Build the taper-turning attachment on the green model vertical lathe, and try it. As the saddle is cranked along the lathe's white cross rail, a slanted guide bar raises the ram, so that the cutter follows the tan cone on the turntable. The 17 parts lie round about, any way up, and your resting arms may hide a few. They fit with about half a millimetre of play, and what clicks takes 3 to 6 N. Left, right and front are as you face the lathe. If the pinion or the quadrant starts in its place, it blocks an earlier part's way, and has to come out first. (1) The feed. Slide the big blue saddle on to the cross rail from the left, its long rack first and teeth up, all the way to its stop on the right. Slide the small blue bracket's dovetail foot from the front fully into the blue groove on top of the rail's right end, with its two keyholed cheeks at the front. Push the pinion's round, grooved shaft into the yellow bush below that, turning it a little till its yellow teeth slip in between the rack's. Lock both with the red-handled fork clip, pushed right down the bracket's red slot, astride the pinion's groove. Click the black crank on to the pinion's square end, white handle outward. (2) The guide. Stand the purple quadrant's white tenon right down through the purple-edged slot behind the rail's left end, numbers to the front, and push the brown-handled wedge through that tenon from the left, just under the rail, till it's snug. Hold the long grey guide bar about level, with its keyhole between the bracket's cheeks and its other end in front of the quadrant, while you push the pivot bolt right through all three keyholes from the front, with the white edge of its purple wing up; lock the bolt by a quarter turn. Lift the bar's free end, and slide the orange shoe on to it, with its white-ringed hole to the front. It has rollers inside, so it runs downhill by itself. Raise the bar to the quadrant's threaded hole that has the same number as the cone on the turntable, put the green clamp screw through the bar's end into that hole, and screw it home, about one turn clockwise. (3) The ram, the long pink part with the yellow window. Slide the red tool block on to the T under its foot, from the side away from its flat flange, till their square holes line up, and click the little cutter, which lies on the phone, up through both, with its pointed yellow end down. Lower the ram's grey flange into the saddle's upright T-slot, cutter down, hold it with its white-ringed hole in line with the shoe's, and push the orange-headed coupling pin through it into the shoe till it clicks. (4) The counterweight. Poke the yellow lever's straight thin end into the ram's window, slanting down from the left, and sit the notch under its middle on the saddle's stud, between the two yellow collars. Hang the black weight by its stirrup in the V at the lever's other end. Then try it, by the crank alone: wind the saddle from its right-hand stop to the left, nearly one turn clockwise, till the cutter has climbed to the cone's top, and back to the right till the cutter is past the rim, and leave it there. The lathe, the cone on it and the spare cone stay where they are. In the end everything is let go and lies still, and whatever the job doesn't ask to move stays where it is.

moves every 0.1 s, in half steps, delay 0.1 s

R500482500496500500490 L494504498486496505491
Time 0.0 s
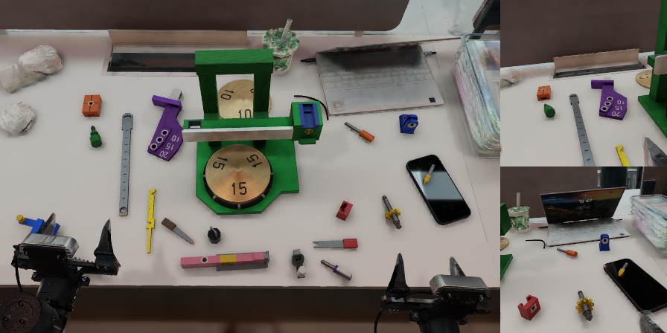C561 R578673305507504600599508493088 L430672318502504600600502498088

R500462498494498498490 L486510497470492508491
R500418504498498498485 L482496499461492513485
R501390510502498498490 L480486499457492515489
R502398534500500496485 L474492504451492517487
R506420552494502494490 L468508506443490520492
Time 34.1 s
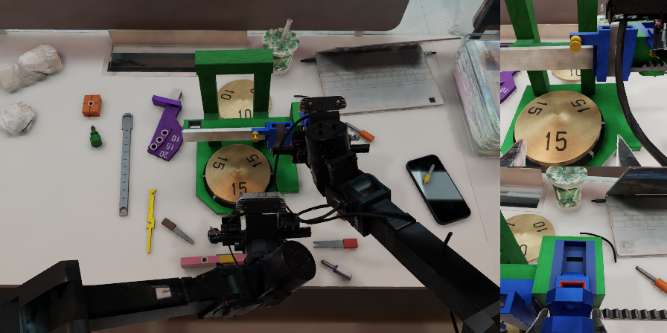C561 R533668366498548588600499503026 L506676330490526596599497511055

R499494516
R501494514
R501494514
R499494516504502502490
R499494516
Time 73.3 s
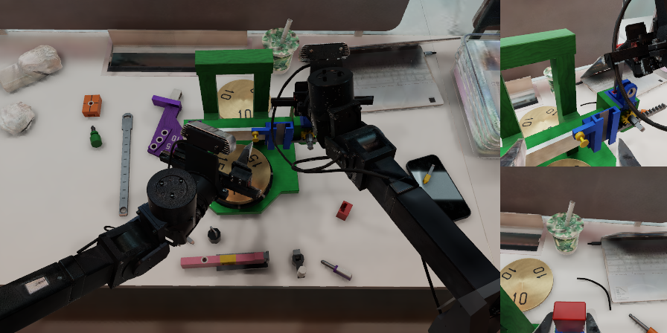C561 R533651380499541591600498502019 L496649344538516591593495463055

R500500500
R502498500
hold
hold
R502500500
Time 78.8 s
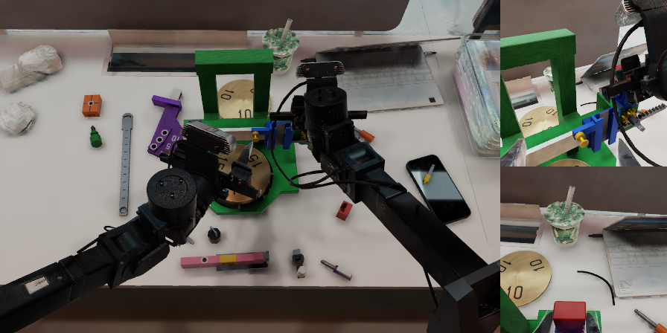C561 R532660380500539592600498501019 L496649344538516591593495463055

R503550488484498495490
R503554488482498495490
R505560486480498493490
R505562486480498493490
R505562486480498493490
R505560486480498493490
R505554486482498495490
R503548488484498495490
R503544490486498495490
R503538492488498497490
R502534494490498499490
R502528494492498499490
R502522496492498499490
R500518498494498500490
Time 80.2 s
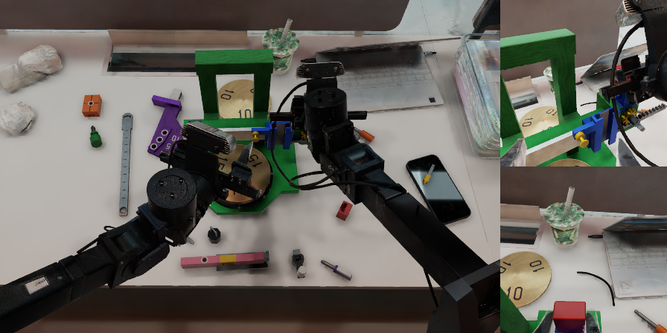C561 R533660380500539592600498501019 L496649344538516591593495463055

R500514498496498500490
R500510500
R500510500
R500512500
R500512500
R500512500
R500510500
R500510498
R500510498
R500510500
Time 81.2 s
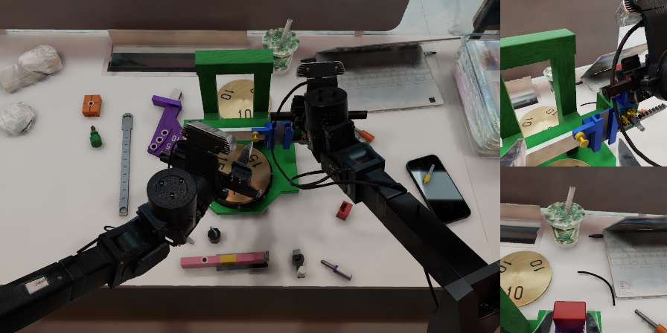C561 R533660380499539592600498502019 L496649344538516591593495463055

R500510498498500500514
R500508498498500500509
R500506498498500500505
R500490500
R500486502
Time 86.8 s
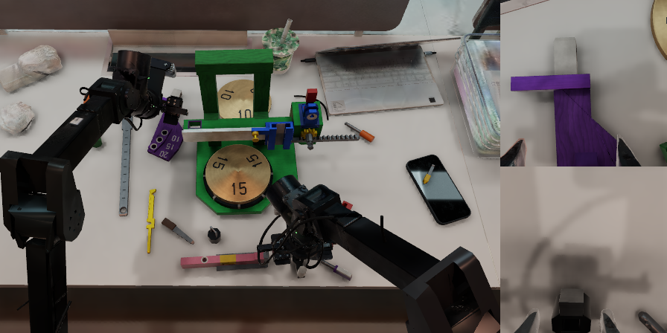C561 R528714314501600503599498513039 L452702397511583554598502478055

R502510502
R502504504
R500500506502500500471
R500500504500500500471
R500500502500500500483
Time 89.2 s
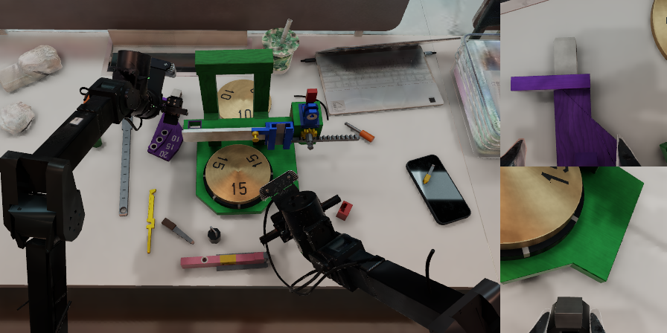C561 R523698343484557581585467540024 L452702397511583554598502478055

R508426558566496492490
R517432551563502490490
R525432538557506490490
R528432528554508492490
R527438518546510495490
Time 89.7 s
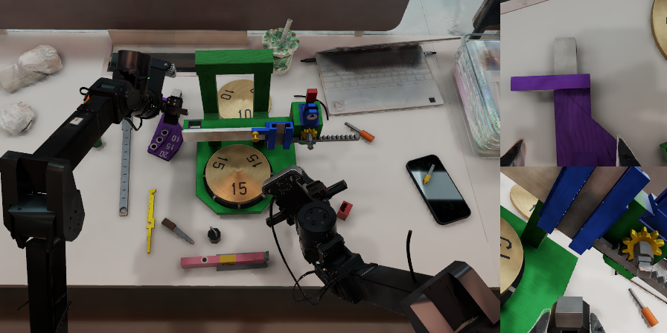C561 R527685353488516598581445519024 L452702397511583554598502478055

R529444510542510497490
R522464506530506496490
R518480505520504495490
R511488513512504497490
R505488522508502499490
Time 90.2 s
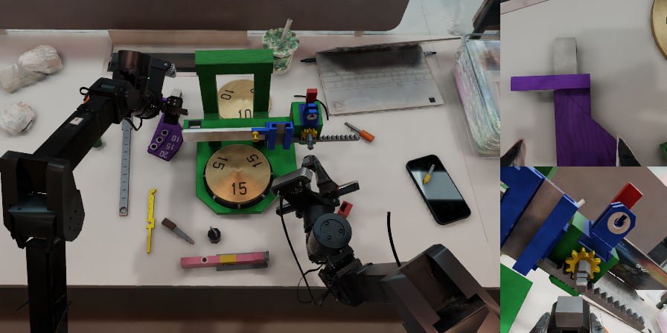C561 R532679354494497600580439503024 L452702397511583554598502478055

R501486518
R499488508
R494492504
R494492504
R496492504
R496492502
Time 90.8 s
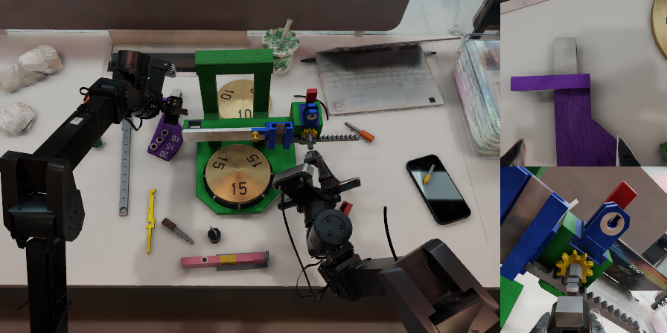C561 R533678356495496600580439501024 L452702397511583554598502478055

R496494502
R498496502
hold
hold
hold
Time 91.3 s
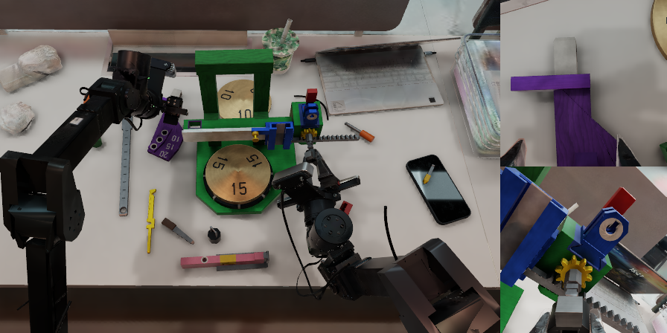C561 R533678357495495600580440501024 L452702397511583554598502478055

R498500502500502498490
R498502504
R500502504
R500502504
hold
R500502504498502498490
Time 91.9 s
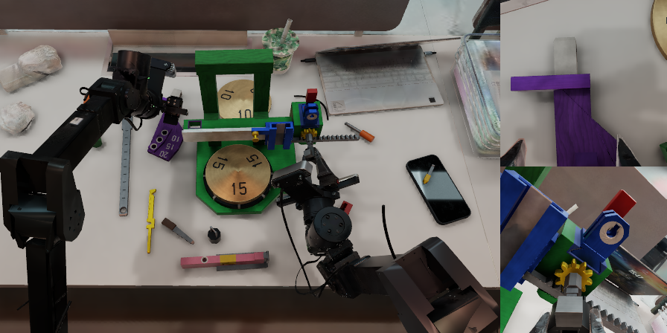C561 R532677357495494600580439501024 L452702397511583554598502478055

R500504504
R500504504
R502504504
R502504504
R502504506
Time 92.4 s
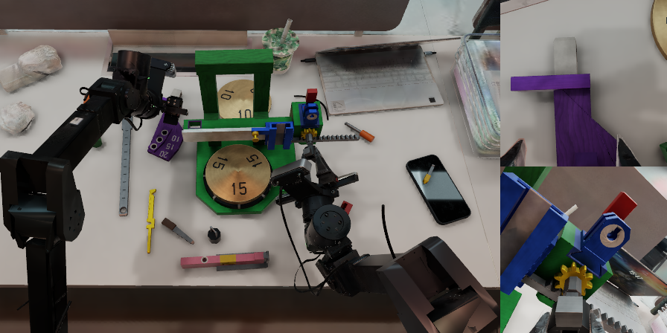C561 R532677358495494600579439500024 L452702397511583554598502478055

R501504508
R500504506
R500502504
R500502506
R501502510
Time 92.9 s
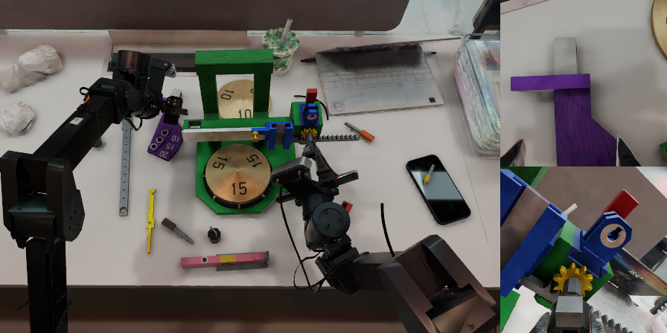C561 R532677360496495600579439500024 L452702397511583554598502478055

R500504506
R500504504
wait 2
R501502508
R503500514
R503500516
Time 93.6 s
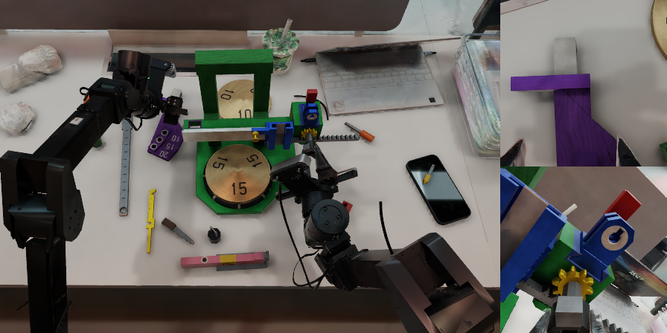C561 R532677361496495600579439500024 L452702397511583554598502478055

R503500514
R505498514500502500490
R505498516
R500500500
R500500500
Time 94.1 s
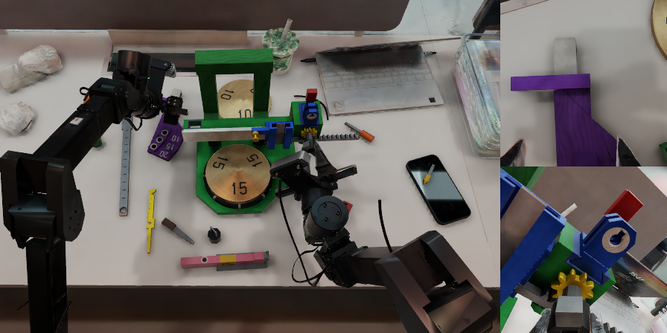C561 R532677362496495600579439500024 L452702397511583554598502478055

hold
hold
R500500502500500500514
R500500502500500500509
R502500500500500500505
R500502500
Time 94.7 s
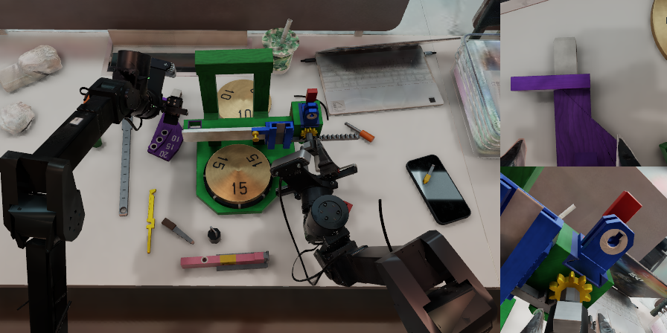C561 R532677363496494600579439499033 L452702397511583554598502478055

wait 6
L503518514502500500500
L506534526504500500500
L506546532
L506544530
L506532528
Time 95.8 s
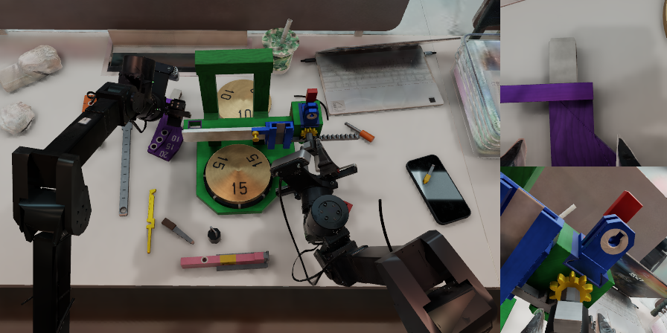C561 R532677363496495600579439500033 L453710401511583554598502478055

L506526524
L505518520
L503514516
L503506510
L500500506
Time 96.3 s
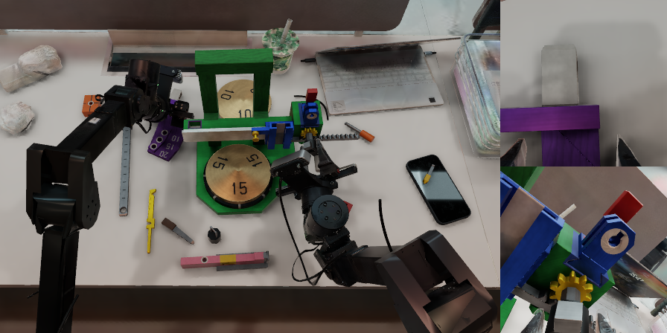C561 R532677363496495600579439500033 L454715404511583555598502478055

L500498506502500500467
L500498506502500500467
L502498504500500500481
L500500504500500500487
L500500502500500500487
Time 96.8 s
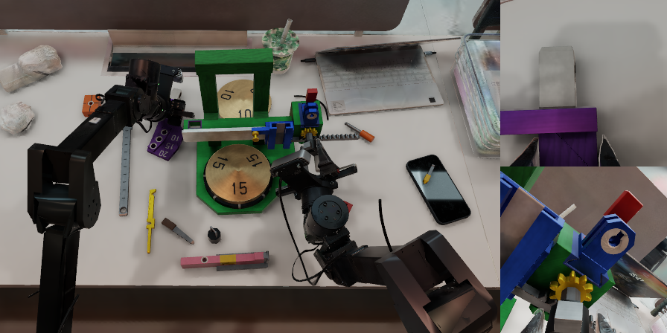C561 R532677363496495600579439500033 L454715405511583555598502478035

L500500500500500500487
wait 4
R496498472500498506500 L498476500502504504490
R492498446501494514500 L496452500503510510490
R456484445504482534500 L491412509515520519490
R423472455505470550500 L487378519528526524490
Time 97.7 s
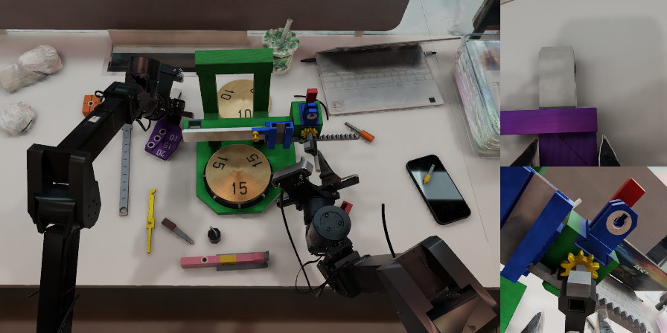C561 R530679355493496600583445504033 L453711404510583554596507472035

R408472466500462560500 L484350523538534533490
R408470474496462564500 L479342521541538541490
R416470478494466559500 L477342514541540547490
R427474481493470551500 L476342508541538549490
R439480482493474541500 L482340497542538551490
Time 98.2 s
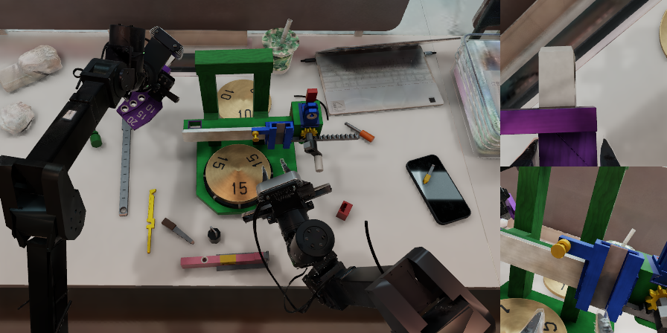C561 R510673349468491594594486530033 L449678408507568573576544452035

R449482483494478532500 L485342491542536555490
R463486486496484524500 L499346478540536557490
R469488490497488516500 L510350467538536562490
R484490495499494510500 L531358452534538562490
R492492497500496506500 L540364443534538564490
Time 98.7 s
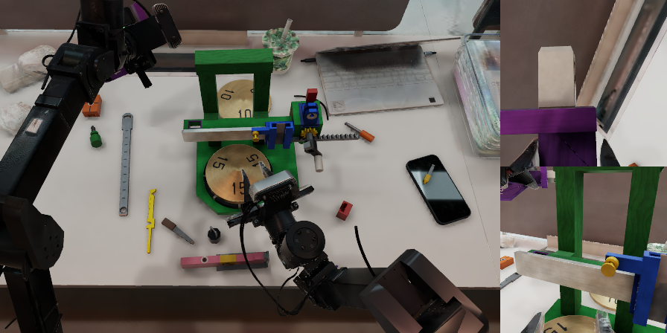C561 R503671346460489591591503541033 L450645402506548588531583453035

R496496498 L552378432534538564490
R498496498 L557388428532538564490
R498494498 L563408426530536564490
R498494498 L563426426529534566490
R498496500 L568462433523534569490
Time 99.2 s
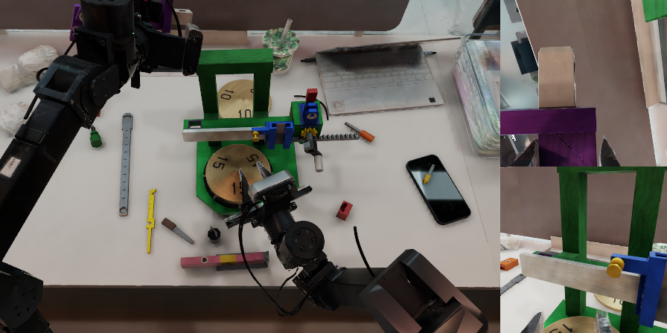C561 R502671346459489590591503542033 L465623385516534593471591471035

L572488441519534569490
L575522451513534569490
L575542457509532570490
L552558470507528572490
L531564480507524572490
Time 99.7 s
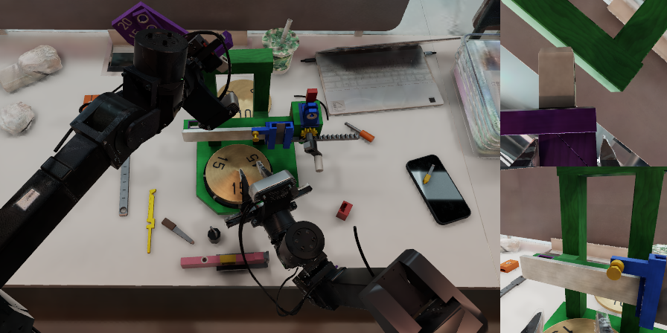C561 R502671346459488590591504542033 L484632372524541588421561493035

L494570496503514568490
L467574510500506564490
L455568515500502554490
L449562517497500546490
L459544515500498532490
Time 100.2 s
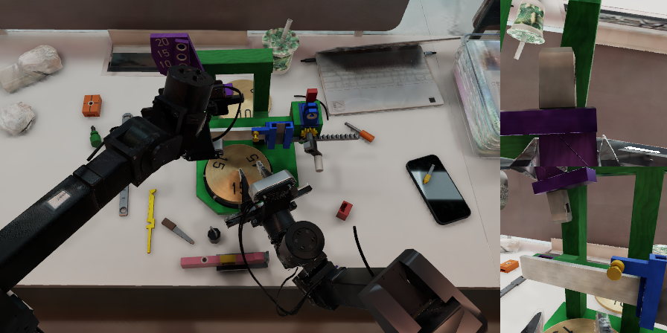C561 R502671346459488590591504542033 L478652372508553584401517499035

L469536512502498524490
L480530505501498514490
L488528503500498506490
L494514502
hold
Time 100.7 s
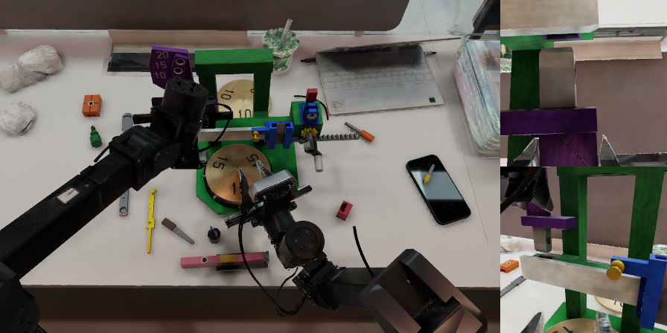C561 R502671346459488590591504542033 L474661373502557582400505499035

L498492504
L498492502
L498494500
L498496500
L500496500
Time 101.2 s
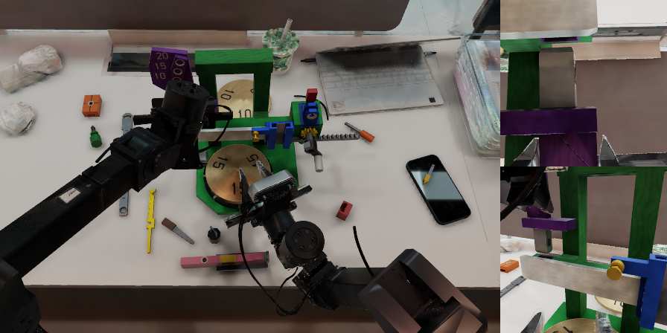C561 R502671346459488590591504542033 L474660374501555583400505498035

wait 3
L500502496504500502490
L499508492506500502490
L500504494
hold
L500494502
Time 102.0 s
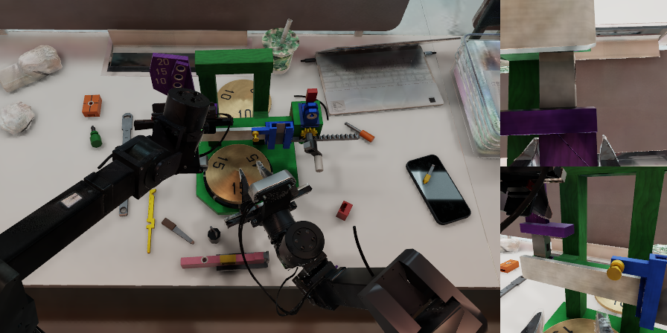C561 R502671346459488590591504542033 L474662373501553585400505498035

hold
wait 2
L500500500
L500502500
L500504500502498500490
L500504500
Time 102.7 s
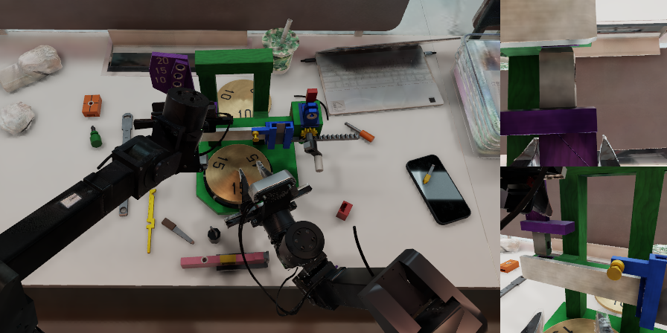C561 R502671346459488590591504542033 L473661373501552585400505498035

L500504500
L500506500
L500506498
L500506498
L502506500
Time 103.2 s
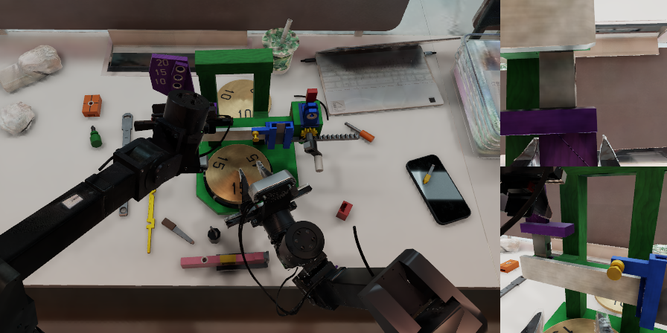C561 R502671346459488590591504542033 L473662373500552585400505498035

L502506500
L500508500
L500510500
L500512500
L502512500
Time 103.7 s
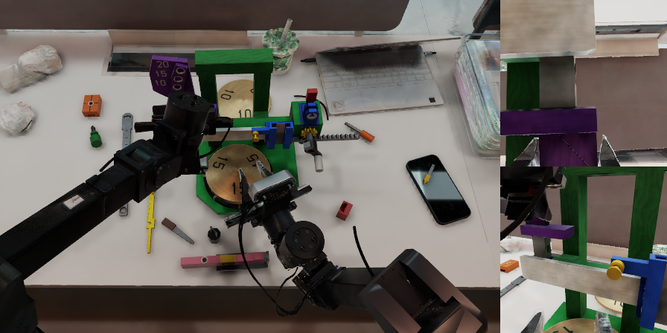C561 R502671346459488590591504542033 L473663373500552586400505498035

L500516498498500502490
L500520498
L500518500496500502490
L500522500
L500528498
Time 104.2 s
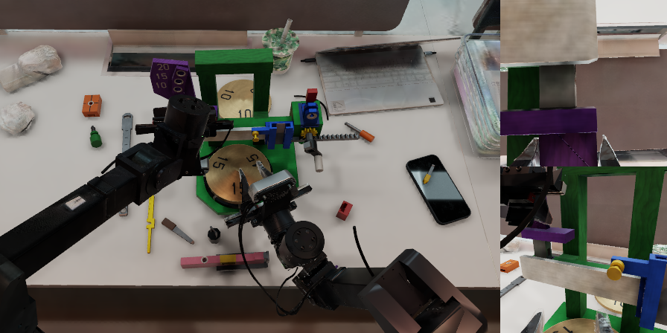C561 R502671346459488590591504542033 L474664372500551586400505498035

L500524498
L500526498
L500528498
L500526498
L500526498
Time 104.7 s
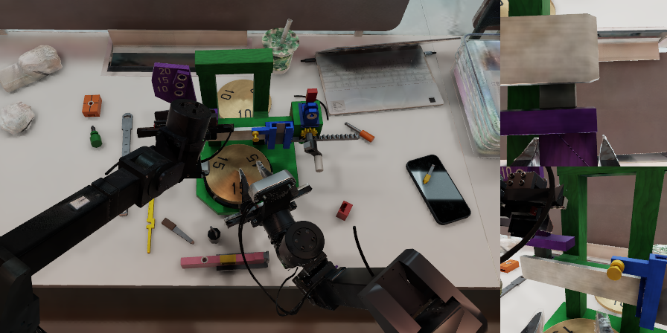C561 R502671346459488590591504542033 L474667372500551586400505497035

L500528498
L500528498
L500528500
L500528500498500500490
L500526500
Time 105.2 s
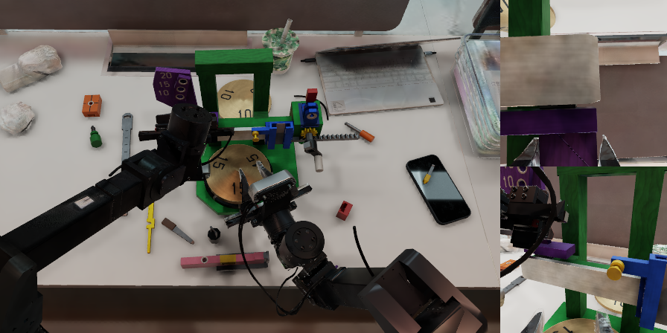C561 R502671346459488590591504542033 L474670372500551586400505497035

L500518500
L500512500
L500512500
L500512500
L500508500
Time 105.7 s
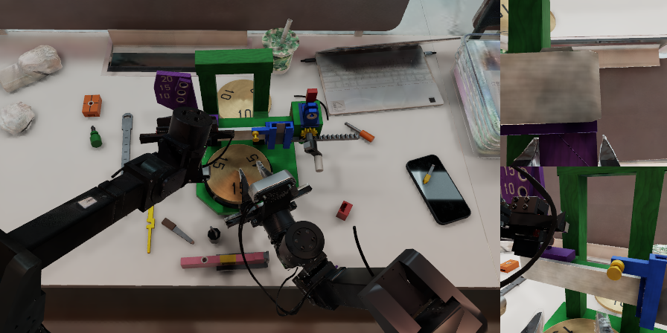C561 R502671346459488590591504542033 L474672373500551586400505497035

L500504500
hold
hold
L500502500500500500514
L500502500500500500509
L500502500500500500505
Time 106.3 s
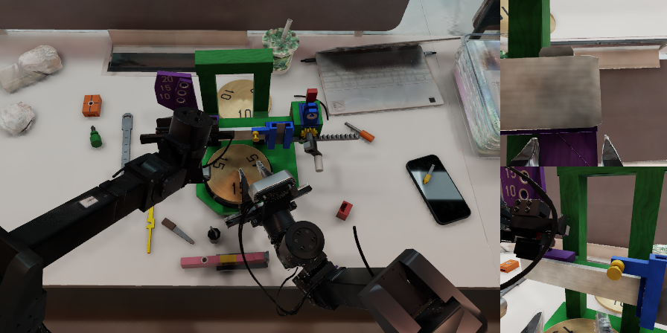C561 R502671346459488590591504542033 L474672373500551586400505497044

L500504498
L500504498
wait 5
L498498476494502502500
L495496452490502507500
L484464443492502507500
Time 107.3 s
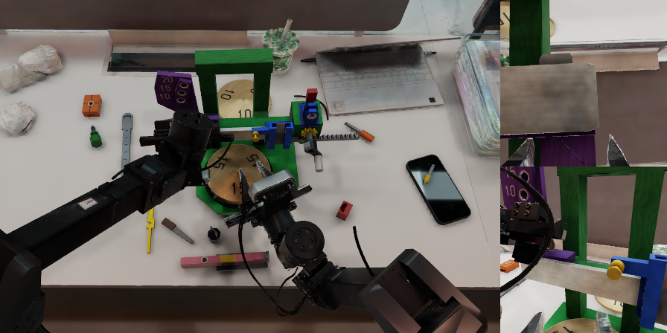C561 R502671346459488590591504542033 L473673368500554584400502498044

L474436448496502502500
R480524507489496491494 L455414453
R461548515479492481494 L443406454
R441564518472488474500 L437404452
R433568519470488470500 L434408448
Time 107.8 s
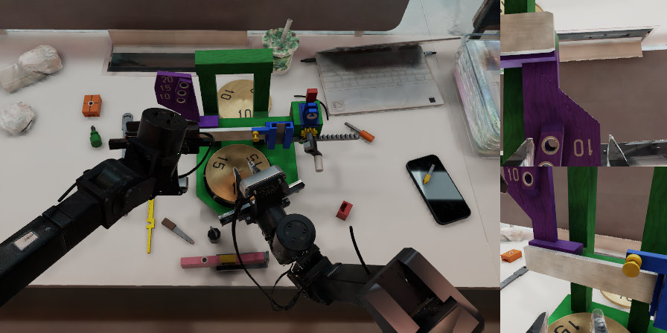C561 R496676349455500589589501545027 L463652357500554584400503498044

R429568515466486468500 L440422446
R427572511462484465500 L444430446498502500500
R434572500459482463500 L452442449
R439572490459482463500 L459448451500502498500
R450564477459484463500 L465458458
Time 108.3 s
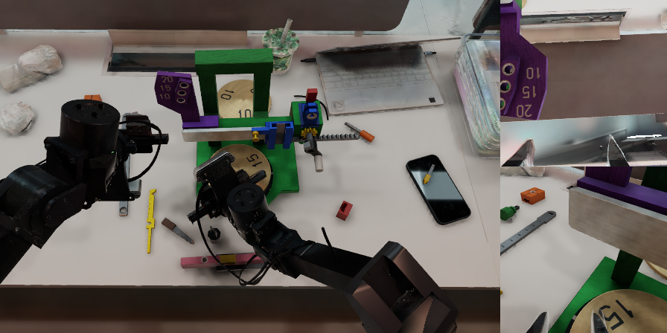C561 R477690352448535578582494557027 L450634345500553585400504498044

R458560469461484463500 L471466462500500500500
R469550458461484463500 L478474469502500500500
R477546451459484463500 L482476475
R488538443459484463500 L489484489
R498532436459484463500 L496494496
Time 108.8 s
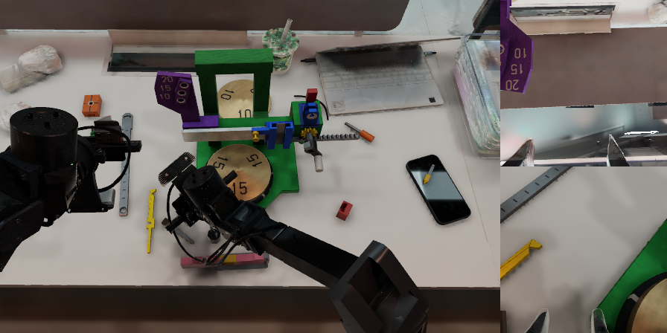C561 R467700344453568556572493569027 L445628339500552586400504497044

R508524433462486465500
R513516433464488466500
R520510437468490470500
R524506438472490472500
R521500450478492477500
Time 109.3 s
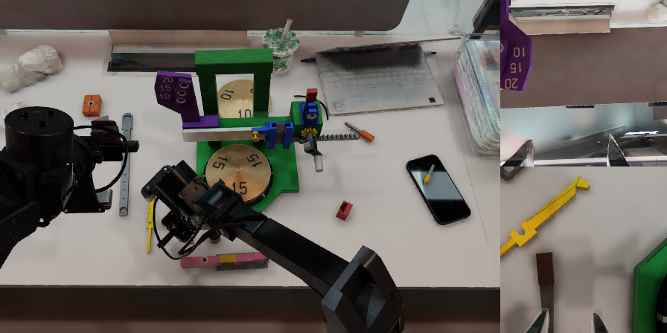C561 R468702331467589533564496577027 L445628339500552585400504498044

R515496459483494483500
R510494469487494489500
R506494478491496491500
R507498487494498494500
R507500491496498496500
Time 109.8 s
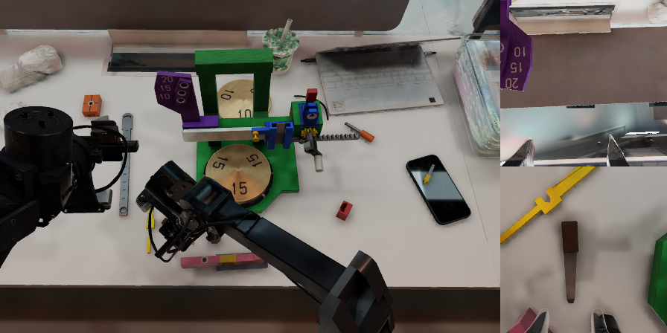C561 R469700325472593525561497579027 L445628339500552585400504498044

R506502494
R506502494
R506502496
R506502496
R506500496
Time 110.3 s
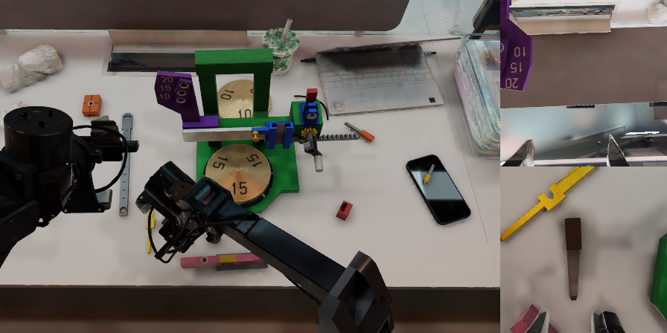C561 R469700325473593524561498579027 L445628339500552585400504498044

R504500498
hold
hold
R490518507
R481538513502498502500
R481554515
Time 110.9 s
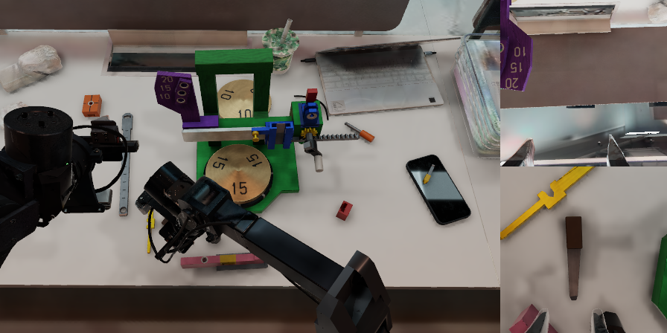C561 R468703325473593523560498580027 L445628339500552585400504498044

R485554513
R487546509502500500500
R488538507
R492528507500500498500
R494522506
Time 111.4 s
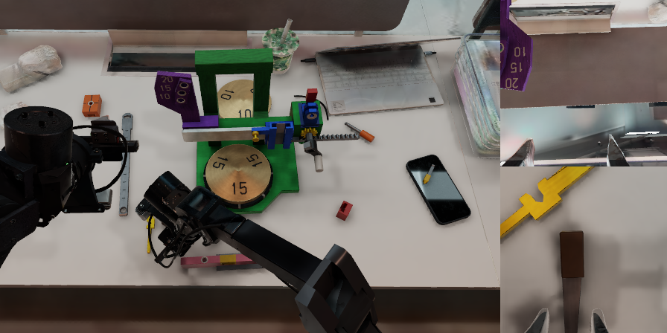C561 R466714327473594523560498580027 L445628339500552585400504498044

R498512504
R500504504
R498500504502500502473
R498500504502500502473
R500500502502500500487
